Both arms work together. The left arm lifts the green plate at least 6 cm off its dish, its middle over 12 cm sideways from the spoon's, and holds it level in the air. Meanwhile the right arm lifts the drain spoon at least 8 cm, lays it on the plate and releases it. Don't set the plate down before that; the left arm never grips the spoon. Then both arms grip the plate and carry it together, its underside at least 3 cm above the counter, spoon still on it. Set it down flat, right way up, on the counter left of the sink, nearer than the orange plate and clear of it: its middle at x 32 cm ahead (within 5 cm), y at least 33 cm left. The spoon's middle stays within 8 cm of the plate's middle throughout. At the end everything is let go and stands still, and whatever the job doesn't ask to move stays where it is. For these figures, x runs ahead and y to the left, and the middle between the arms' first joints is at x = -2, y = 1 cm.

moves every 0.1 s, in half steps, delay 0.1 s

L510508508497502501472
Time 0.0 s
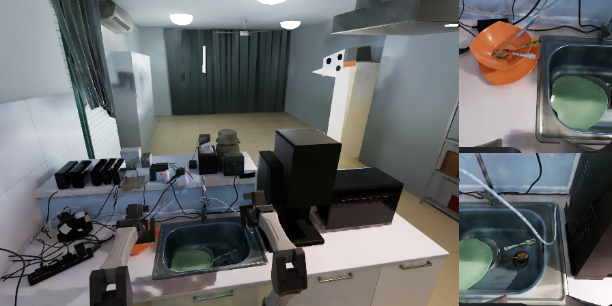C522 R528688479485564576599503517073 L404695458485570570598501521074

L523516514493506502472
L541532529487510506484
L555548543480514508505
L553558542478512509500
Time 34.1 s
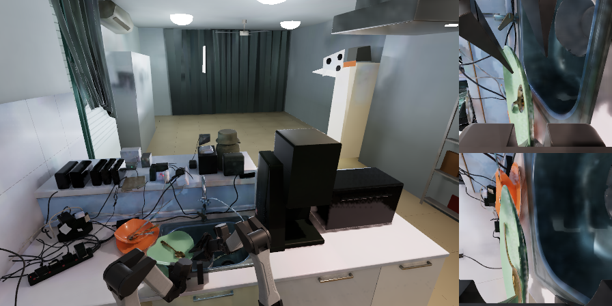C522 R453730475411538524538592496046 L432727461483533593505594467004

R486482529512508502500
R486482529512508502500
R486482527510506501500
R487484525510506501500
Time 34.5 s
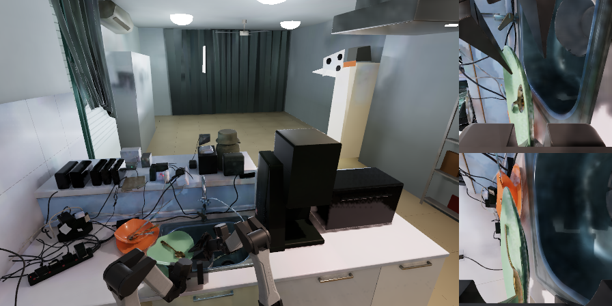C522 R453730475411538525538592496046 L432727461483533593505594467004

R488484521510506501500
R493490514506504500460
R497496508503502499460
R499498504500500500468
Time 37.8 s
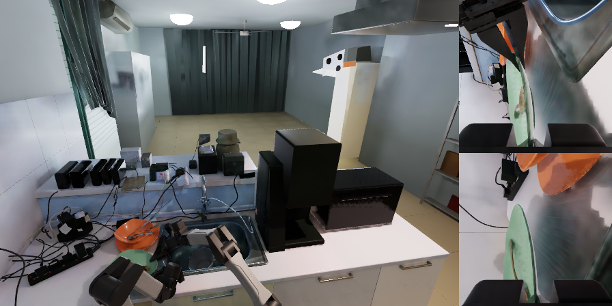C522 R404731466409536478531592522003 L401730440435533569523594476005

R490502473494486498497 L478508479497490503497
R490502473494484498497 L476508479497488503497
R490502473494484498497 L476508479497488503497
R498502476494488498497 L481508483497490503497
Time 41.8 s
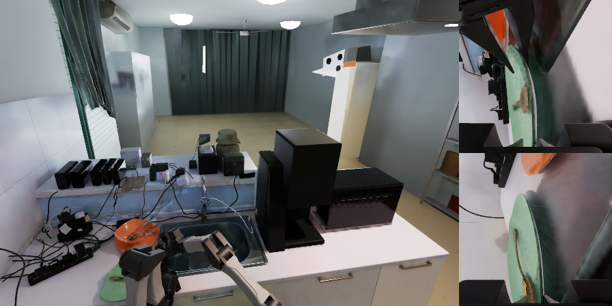C522 R402743462411536471530593523022 L397743437432532566525595480023

R534502529 L534496487495514502500
R548500534502502494507 L545498475492518504507
R561496543 L545502463490516505505
R569484545500500494509 L537500456487512508509
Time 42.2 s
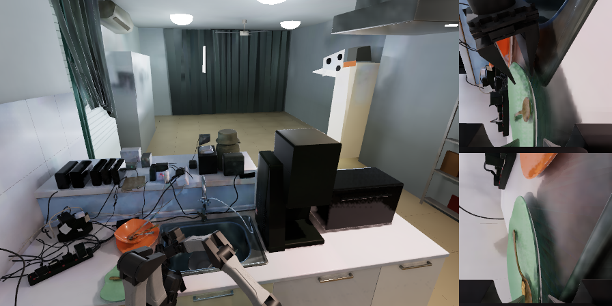C522 R403743464411535472529593523029 L405741439441531574526595481032

R575472545498500493508 L527496452488506511506
R571446538499500491512 L514480454487500512510
R568426530498500489507 L508466458486494514506
R552414514499498491505 L501446466489492513500
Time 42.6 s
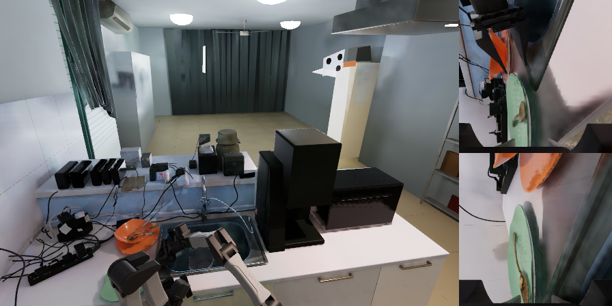C522 R411741472410536473530593522043 L414739435449533579527594478045

R537408503500496494500 L495436466488490515500
R522410497503494499500 L483450464487492519500
R517416495504494501500 L476464466486492523500
R513426494506494502500 L475476468486494523500
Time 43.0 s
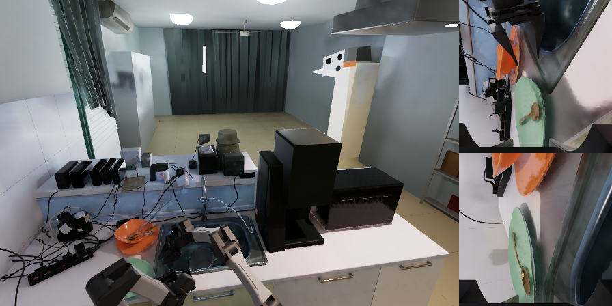C522 R414738473412538474534592520043 L416731435448533579529593480045

R513432492505494504500 L480480474487494519500
R513434494505494504500 L485480482493496514500
R513434494505494504500 L488482487496496511500
R509438493505494504500 L488484487496498511500
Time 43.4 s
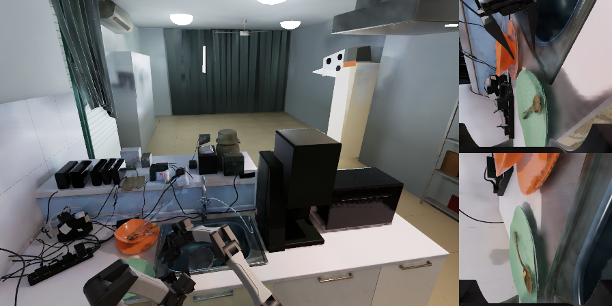C522 R414735473412539473534592521043 L415730433446535577525594475045

R506450494 L489484488498498512500
R506474496 L489484490499498510500
R506500496 L491486490497498509500
R506520496494502494500 L490490492497498509500
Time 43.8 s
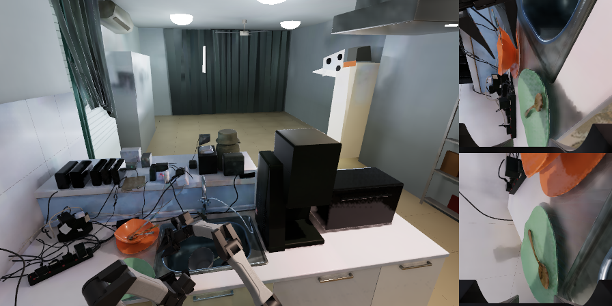C522 R414726472411537472530592526043 L414729432445533577524594476045

R505522498494502494500 L494496494495498507500
R502520501495502496500 L496500494496500505500
R502520501
R501518503
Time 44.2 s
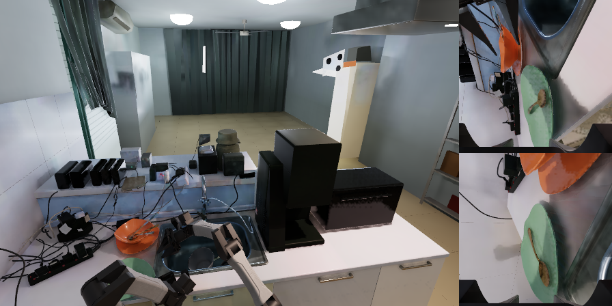C522 R415727472412537472531592525043 L413728431443533576521594475045

R501518503
R502518501
R501518503
R501518503
R501516503
R500516500
R500516500
R498512499
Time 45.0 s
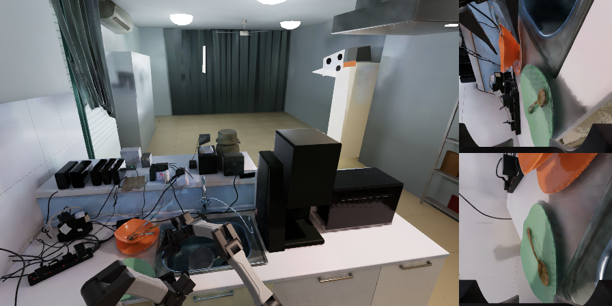C522 R415727472412538472532592524043 L413728431443533576521594474045

R497508503
R497504503
R497502503
R497498503
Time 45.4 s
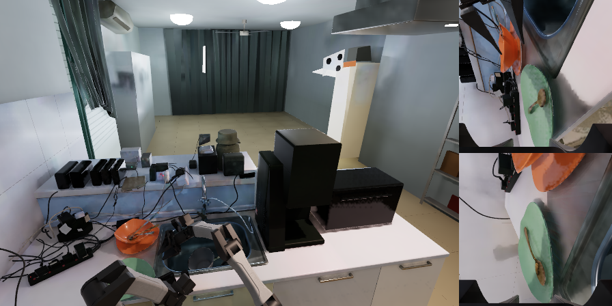C522 R415729472412538471533592522043 L413728431443533576521594474045

R497494503
R497494503
R497496501
R497496501
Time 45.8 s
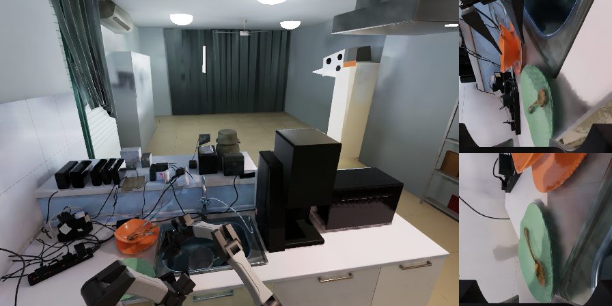C522 R415729472412538471532592523043 L413728431443533576521594475045

R499496502
hold
hold
hold
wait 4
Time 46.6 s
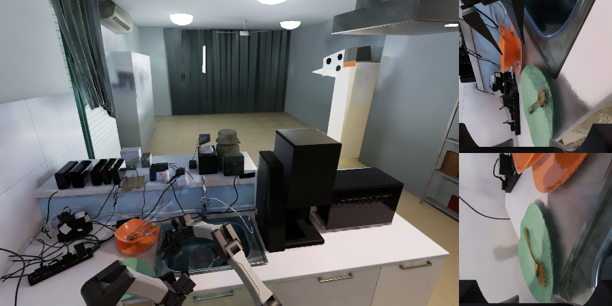C522 R415729472412538471532592523043 L413728431443533576521594475045

hold
hold
hold
hold
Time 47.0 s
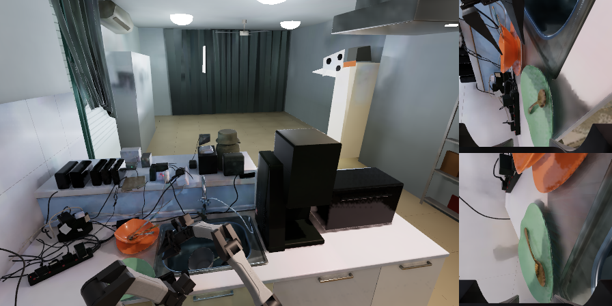C522 R415729472412538471532592523043 L413728431444533576521594475045

hold
hold
hold
hold
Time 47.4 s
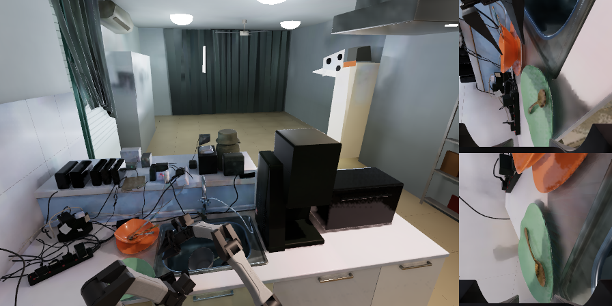C522 R415729472412538471532592523043 L413728431444533576521594475045

done
